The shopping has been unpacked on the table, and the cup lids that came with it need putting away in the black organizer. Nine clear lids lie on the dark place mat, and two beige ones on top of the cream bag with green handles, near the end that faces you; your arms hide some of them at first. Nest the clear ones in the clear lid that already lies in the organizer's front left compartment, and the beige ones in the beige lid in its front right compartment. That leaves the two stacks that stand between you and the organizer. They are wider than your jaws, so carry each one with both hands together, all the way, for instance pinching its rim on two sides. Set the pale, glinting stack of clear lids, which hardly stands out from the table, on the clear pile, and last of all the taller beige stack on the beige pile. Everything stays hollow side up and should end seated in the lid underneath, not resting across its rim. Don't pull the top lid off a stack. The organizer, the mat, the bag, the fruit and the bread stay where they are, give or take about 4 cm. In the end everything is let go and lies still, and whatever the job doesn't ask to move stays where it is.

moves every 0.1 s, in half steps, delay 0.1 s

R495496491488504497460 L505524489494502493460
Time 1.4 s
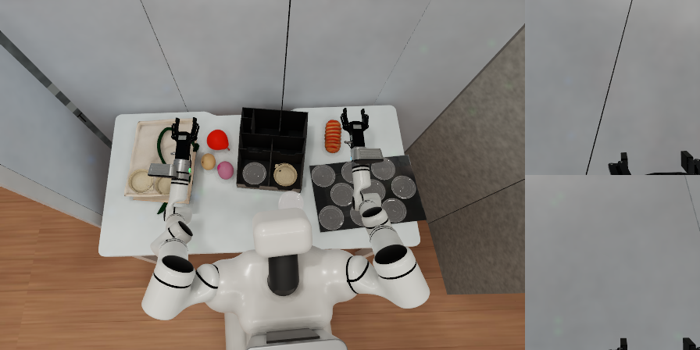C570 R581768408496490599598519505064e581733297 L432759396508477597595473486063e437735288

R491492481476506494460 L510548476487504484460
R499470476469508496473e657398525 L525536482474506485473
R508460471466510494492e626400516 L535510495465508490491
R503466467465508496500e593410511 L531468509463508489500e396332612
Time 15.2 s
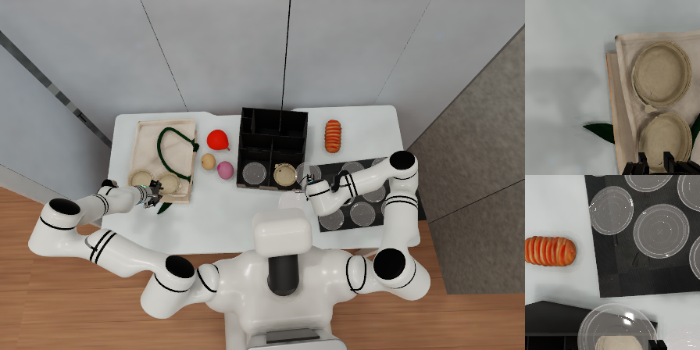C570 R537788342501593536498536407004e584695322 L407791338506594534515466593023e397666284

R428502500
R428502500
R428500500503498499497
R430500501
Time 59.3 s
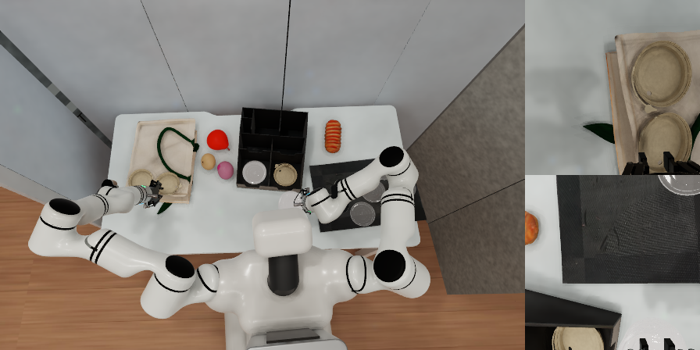C570 R537799330494596527507527404022e582691323 L407791338506594534515466593023e397666284

R567508481
R566508482498498499500
R569508481496498498500
R570506484
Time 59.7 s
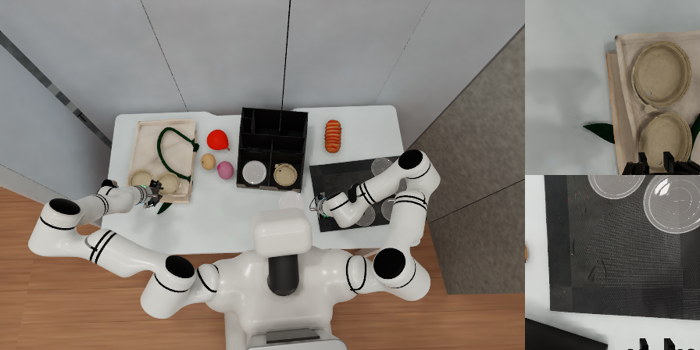C570 R550800326495597525508525404022e593690320 L407791338506594534515466593023e397666284

R568506483496498498500
R569508481
R570508484499500497500
R570508480497500497500
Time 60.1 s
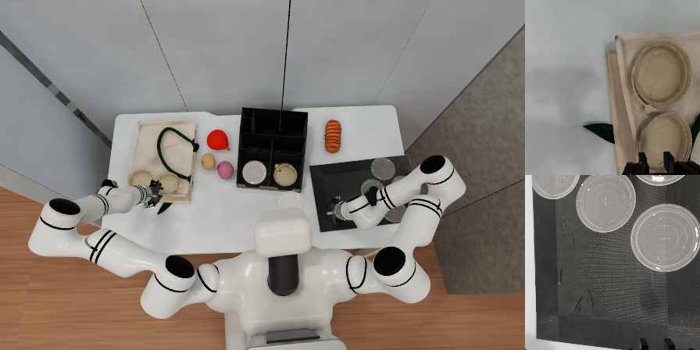C570 R563802322496597523510523403022e604687314 L407791338506594534515466593023e397666284

R568508479496498498500
R569506481
R571506482497500497500
R566508482
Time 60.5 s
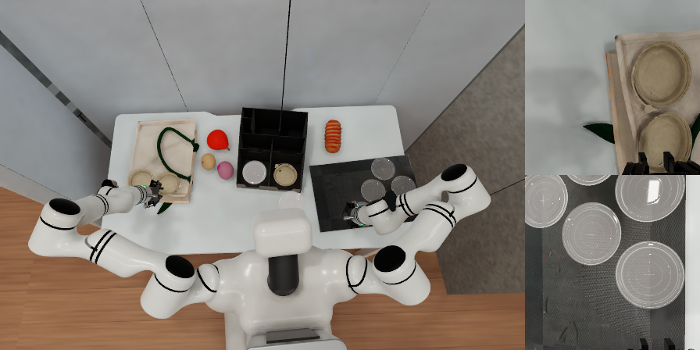C570 R576803318496598520512521403022e613683308 L407791338506594534515466593023e397666284

R543504492498500499500
R537504490
R536504491498498499500
R539504490
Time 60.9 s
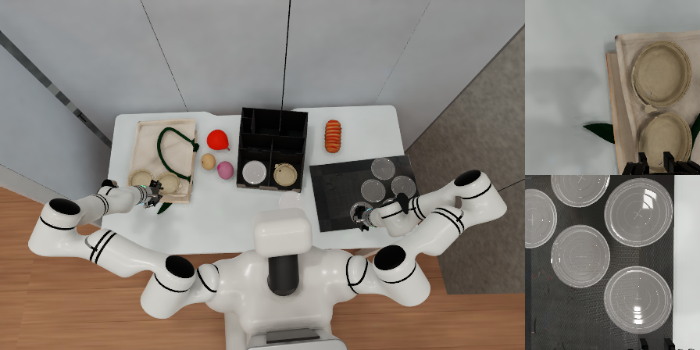C570 R585804315496598519513519403022e618680303 L407791338506594534515466593023e397666284

R530502495
R519502495
R517502496
R517502496
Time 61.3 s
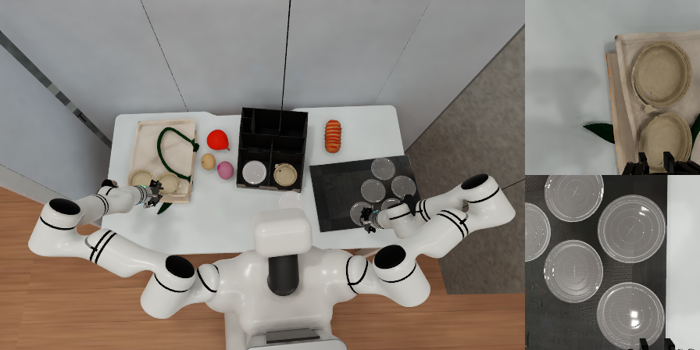C570 R589805314497598518514518403022e620679300 L407791338506594534515466593023e397666284

R519504495499500497500
R519504495
R515502495
R517502496
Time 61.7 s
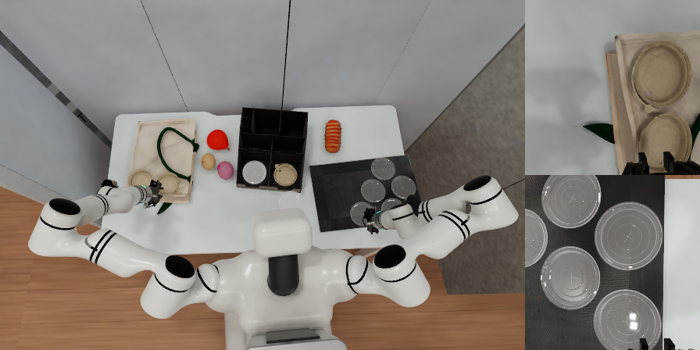C570 R592805313497598518514518403022e621678299 L407791338506594534515466593023e397666284

R512502497
R507500499
hold
hold
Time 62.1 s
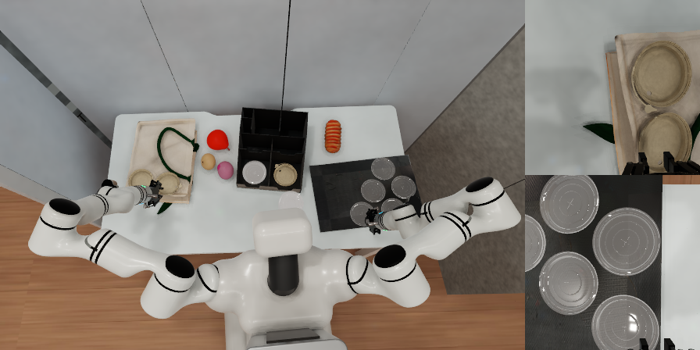C570 R594805313497598518514518403022e622678298 L407791338506594534515466593023e397666284

hold
R501520498
R501538498
R497542497
R495538496
R494530498
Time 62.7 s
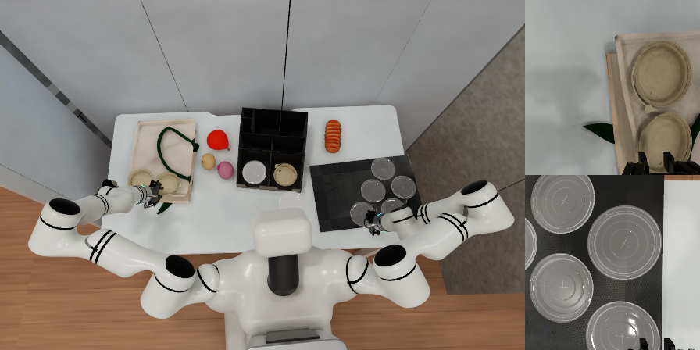C570 R595812313498598518514518403022e622683298 L407791338506594534515466593023e397666284

R494526498
R496516500500498500492
R496510500498498499492
R497506501500500500488
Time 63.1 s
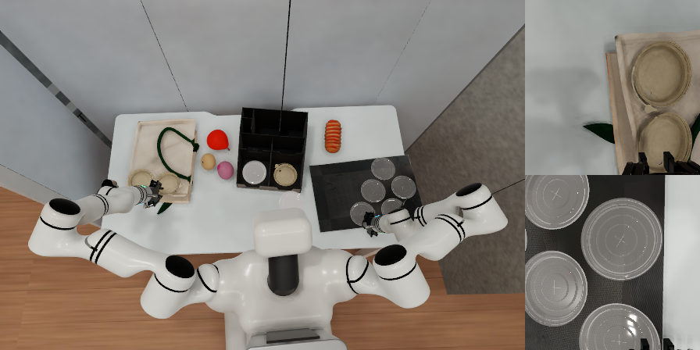C570 R594816313498598517514517403018e621688298 L407791338506594534515466593023e397666284

R497504501500500500492
R498504499499500502489
R500504500500500500494
R499480502
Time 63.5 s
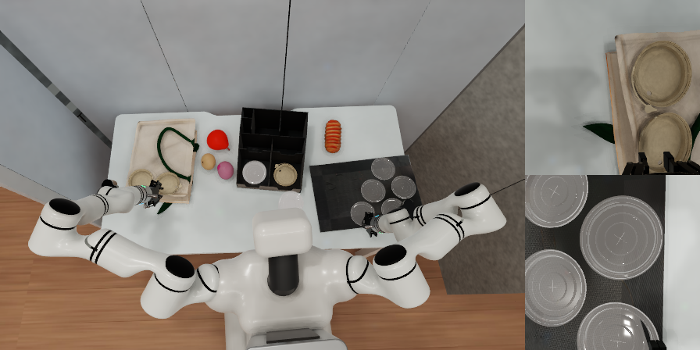C570 R594817313498598517514517403002e621687298 L407791338506594534515466593023e397666284

R500456500
R492440508
R488436512
R465452520504502500499
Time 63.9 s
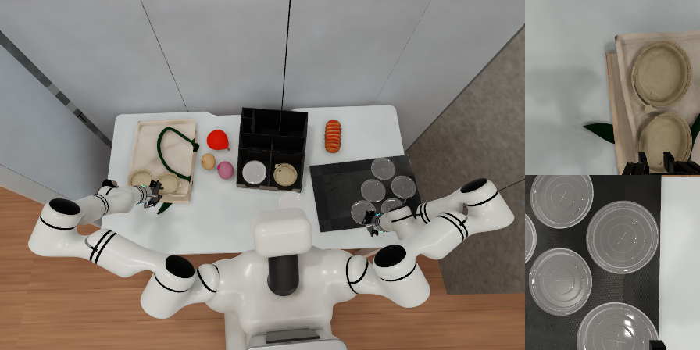C570 R592808312498599517514517402002e621681299 L407791338506594534515466593023e397666284

R453470524506502501499
R437482521504502502499
R431486519504502502499
R428486522504500502499
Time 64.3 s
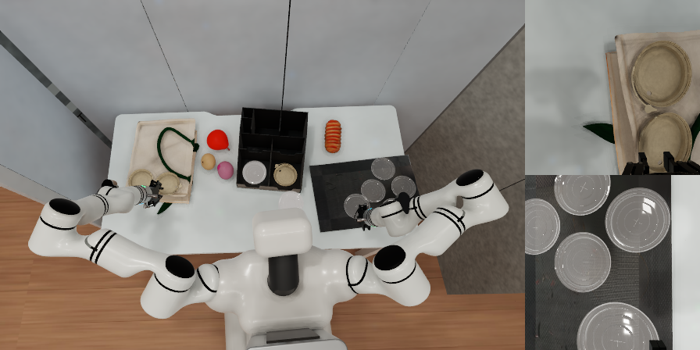C570 R583802317498598520512520403002e617679304 L407791338506594534515466593023e397666284

R429488518504500502499e452518547
R429488518504500500499
R428486517504500500499
R428486517
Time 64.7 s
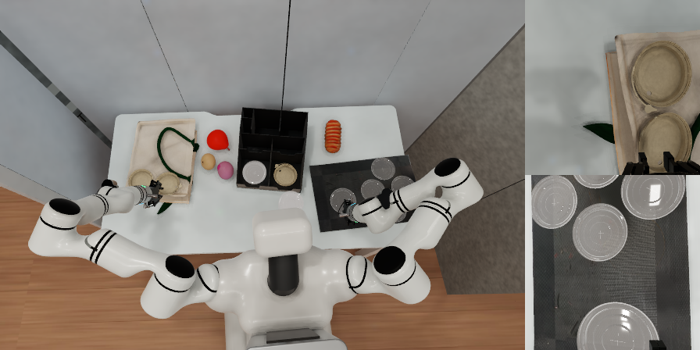C570 R570799321499597523509523403002e608683312 L407791338506594534515466593023e397666284

R430488516502500501499
R432488521504502502499
R431488519504500500499
R433488519504500500499
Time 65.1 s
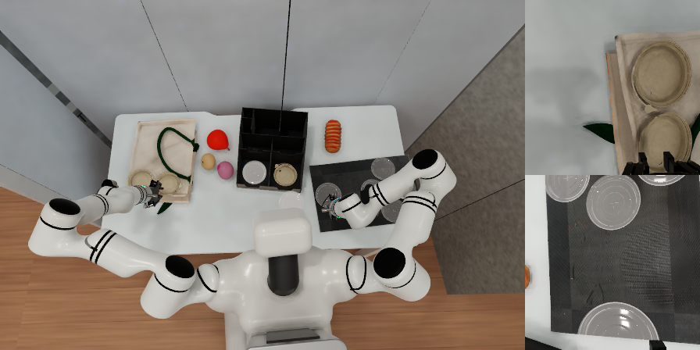C570 R557796325499597526507526404002e596685319 L407791338506594534515466593023e397666284

R429488518504500502499
R434486518504502500499
R432486517504502500499
R432488517
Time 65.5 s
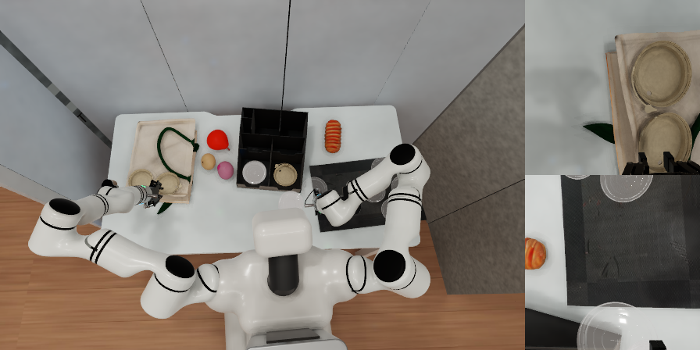C570 R543793330499596529506529404002e584686323 L407791338506594534515466593023e397666284

R434488518504502502499
R434488518504502500499
R433488515504502500499
R430490516
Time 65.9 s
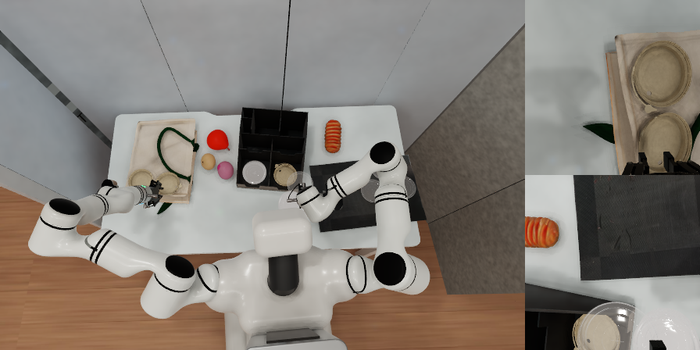C570 R530790334500595532503532405002e572686325 L407791338506594534515466593023e397666284

R432492517504500500499
R434494518504502500499e444516494
R434496513504502500499e446518490
R435500514
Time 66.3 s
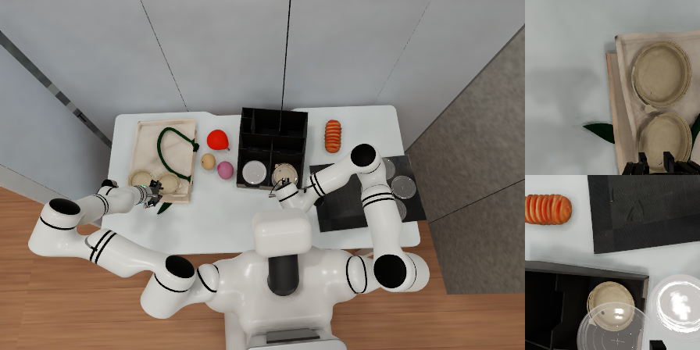C570 R517788339500594535502535406002e560688324 L407791338506594534515466593023e397666284

R432500512503502499499
R431500514504504502499
R435502509
R459504504502500501499
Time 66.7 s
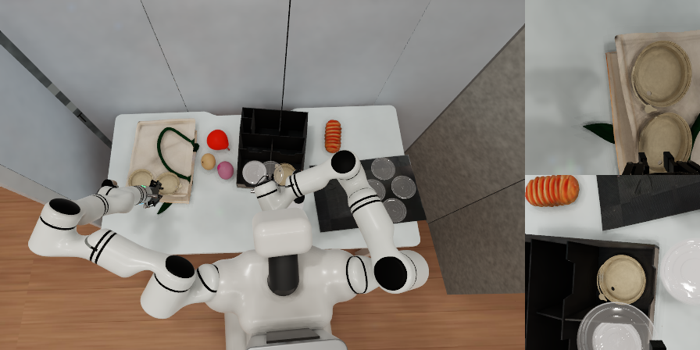C570 R504788343501593538499538407002e549690321 L407791338506594534515466593023e397666284

R464502502
R463502506503500499499
R463502506
R470502500500500500499
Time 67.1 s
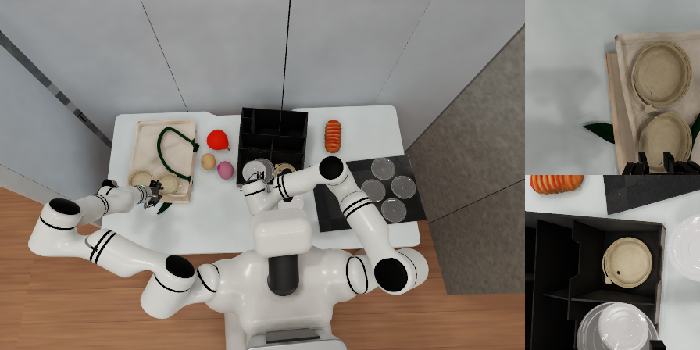C570 R496788345501592539499539408002e542691318 L407791338506594534515466593023e397666284

R475502502
R480502500502500501499
R483502499
R482500501
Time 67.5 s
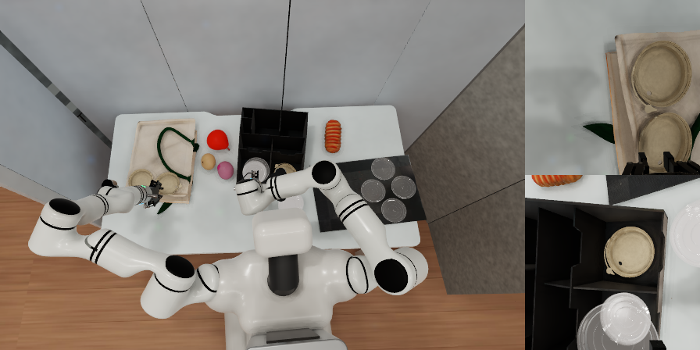C570 R492788346501592540498540408002e538691316 L407791338506594534515466593023e397666284

R482500501
R483502499500502500499e478492486
R488502497e481490490
R491500496
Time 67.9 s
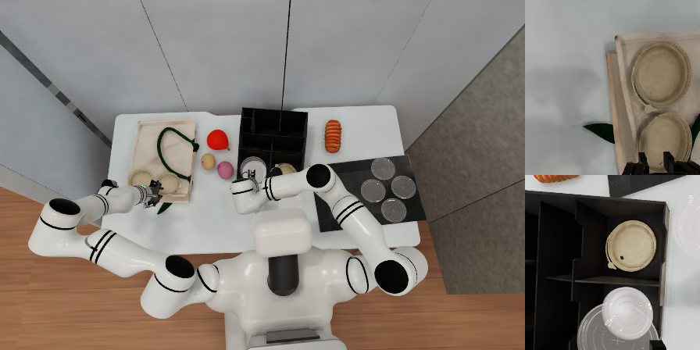C570 R489788347501591541498541409002e535691314 L407791338506594534515466593023e397666284

hold
hold
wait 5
R502520512497500503499
R504540521496500505499
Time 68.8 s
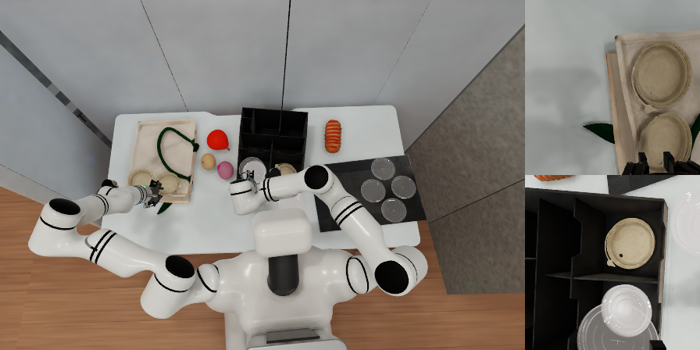C570 R488789347501592540498540408002e534691314 L407791338506594534515466593023e397666284

R510556528495502507499
R506564527492500508499
R508564523493500506499
R506560516494502504499
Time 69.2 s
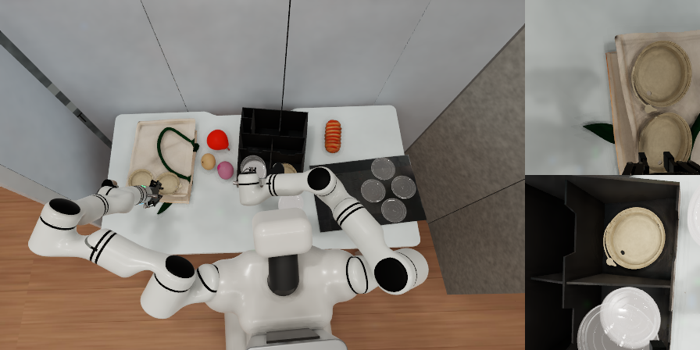C570 R489799353496593537496537407002e537698314 L407791338506594534515466593023e397666284

R503556508
R501550503497502503499
R501538494
R502528494
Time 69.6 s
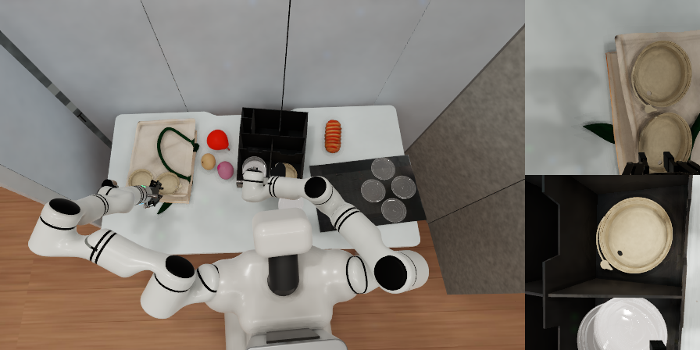C570 R490809356495593535495535406002e536705310 L407791338506594534515466593023e397666284

R502514496500498500517
R497504497500498500517
R498500499500500500513
hold
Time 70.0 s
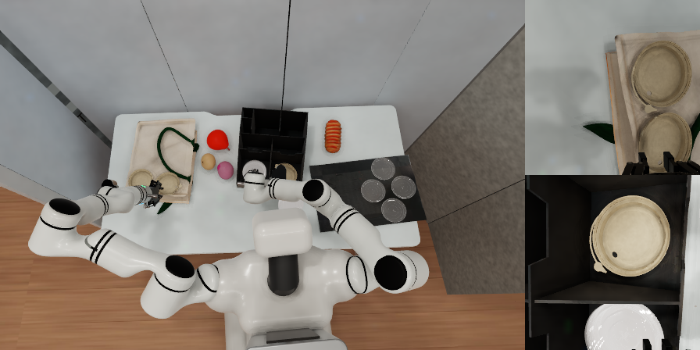C570 R490812355495594535495535406016e535706309 L407791338506594534515466593023e397666284

hold
hold
hold
R499476497
R500452496
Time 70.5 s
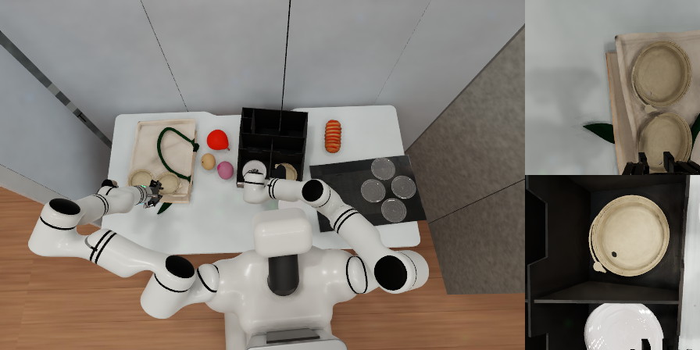C570 R490811354495594535495534406017e535705310 L407791338506594534515466593023e397666284

R502438490501498498505
R502434481503500499505
R510440472
R521444470
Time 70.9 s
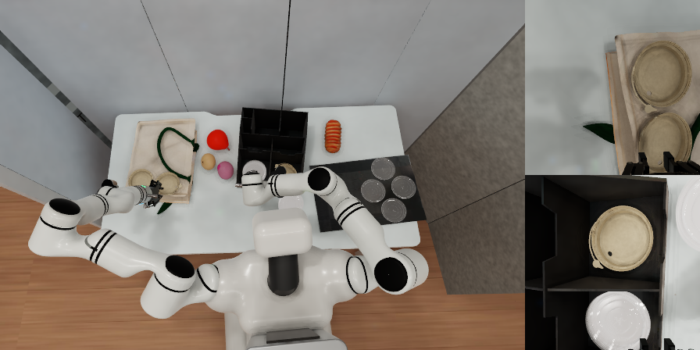C570 R490801349495594534494534406022e539696315 L407791338506594534515466593023e397666284

R545462480499498497500
R563476490
R576492500498502499500
R574502499
